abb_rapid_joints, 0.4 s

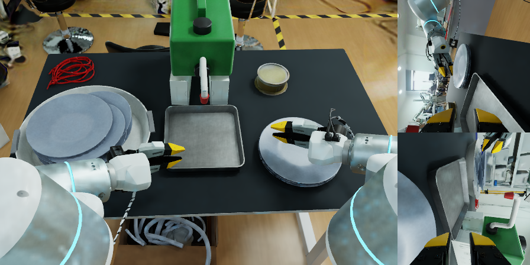R joints -83 98 -50 128 -10 69 -128, 659 -204 106, 42 84 -35, 13 32 94, 24. L joints 69 93 64 139 34 93 114, 566 71 127, 40 -85 -34, -25 25 -94, 24. Camera 57 38 845, 63 -2 -78, -2 -100 1
T_ROB_R: MoveAbsJ [-83.4,98.4,-50.0,127.5,-10.3,69.2,-128.3], vmax, fine, tool0;
T_ROB_R: g_MoveTo 24.4;
T_ROB_L: MoveAbsJ [69.2,92.8,64.2,138.8,34.5,93.3,114.2], vmax, fine, tool0;
T_ROB_L: g_MoveTo 23.8;

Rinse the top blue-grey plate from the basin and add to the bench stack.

T_ROB_R: MoveAbsJ [-79.5,97.7,-50.6,130.3,-11.5,75.3,-128.3], vmax, fine, tool0;
T_ROB_R: g_MoveTo 24.1;
T_ROB_L: MoveAbsJ [73.1,98.9,61.0,137.9,34.0,85.9,113.9], vmax, fine, tool0;
T_ROB_L: g_MoveTo 24.3;
